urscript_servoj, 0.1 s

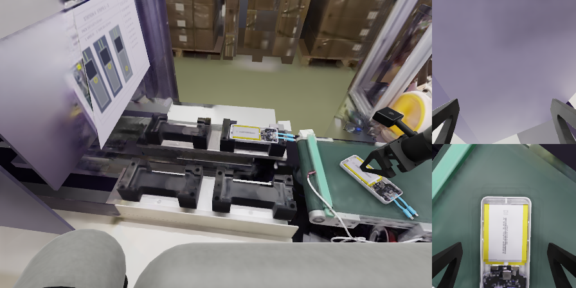R joints -59 91 -74 -112 64 32 -16, 409 -361 247, 37 19 -91, 47 -88 0, 85. L joints 44 17 125 -132 27 -37 -84, 162 463 503, 91 25 -32, -34 3 -94, 89. Torso joints 668. Base. Camera 62 59 676, 69 -1 -72, 0 -100 1
servoj([-1.0370, 1.5879, -1.2889, -1.9494, 1.1207, 0.5556, -0.2811]) # right
rq_move(14) # right
servoj([0.7724, 0.2930, 2.1796, -2.2974, 0.4778, -0.6475, -1.4622]) # left
rq_move(3) # left
set_torso([0.668])
set_base([0.000, 0.000, 0.0000])

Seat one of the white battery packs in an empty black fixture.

servoj([-1.0014, 1.5614, -1.2889, -1.9218, 1.1240, 0.5230, -0.2634]) # right
rq_move(16) # right
set_base([0.000, 0.000, 0.0003])
